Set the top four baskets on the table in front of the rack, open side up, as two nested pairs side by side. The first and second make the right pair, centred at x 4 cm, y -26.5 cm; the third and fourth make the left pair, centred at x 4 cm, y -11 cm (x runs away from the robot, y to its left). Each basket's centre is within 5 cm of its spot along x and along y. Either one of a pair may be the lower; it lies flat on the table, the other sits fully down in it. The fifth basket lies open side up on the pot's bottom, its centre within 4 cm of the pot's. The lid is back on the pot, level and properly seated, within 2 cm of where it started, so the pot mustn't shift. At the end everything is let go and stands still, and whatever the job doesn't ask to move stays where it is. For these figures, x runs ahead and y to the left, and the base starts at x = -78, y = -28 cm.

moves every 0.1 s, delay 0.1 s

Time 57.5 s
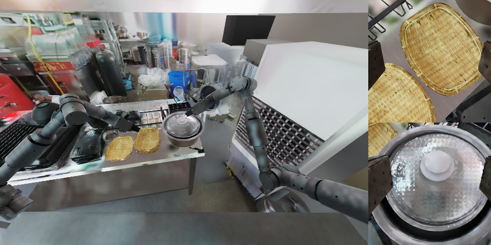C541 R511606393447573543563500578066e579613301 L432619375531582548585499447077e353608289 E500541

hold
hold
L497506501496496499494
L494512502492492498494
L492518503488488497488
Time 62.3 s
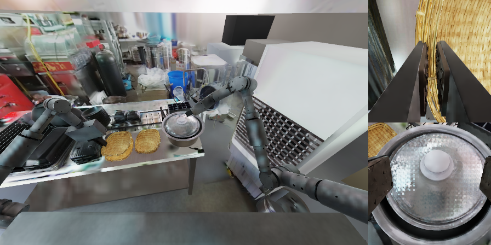C541 R511606393447573543563500578066e579613301 L387646366525596509596474512005e350612278 E500541

L500508500
L500516499
L500515499
L500512499
L500510500
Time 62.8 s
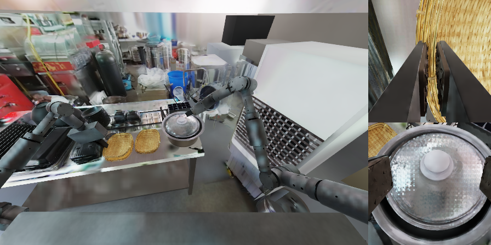C541 R511606393447573543563500578066e579613301 L387651366525596510596474512005e351613277 E500541

L500508500
L500504500
hold
hold
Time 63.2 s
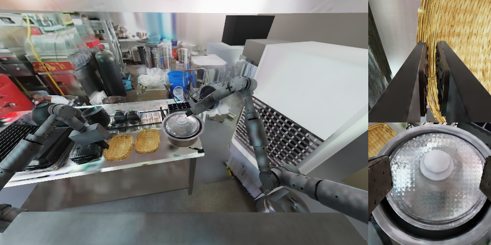C541 R511606393447573543563500578066e579613301 L387653366525596510596474512005e351613276 E500541

hold
L500501500500500500521
L500500500500500500521
L500500500500500500508
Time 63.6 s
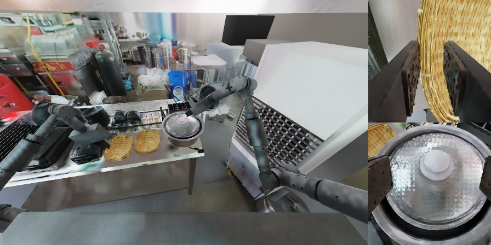C541 R511606393447573543563500578066e579613301 L387653366525596510596474512022e351613276 E500541

hold
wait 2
L497489498
L495478497
L492470497
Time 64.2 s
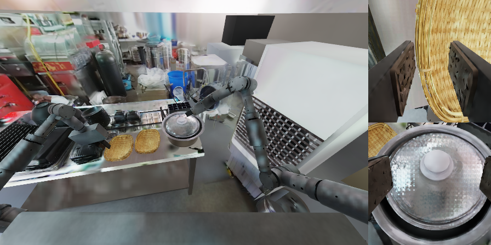C541 R511606393447573543563500578066e579613301 L387651365525596509596474511026e351613276 E500541

L491465497
L490460497500500500522
L488455496501500500522
L488455497501500501526
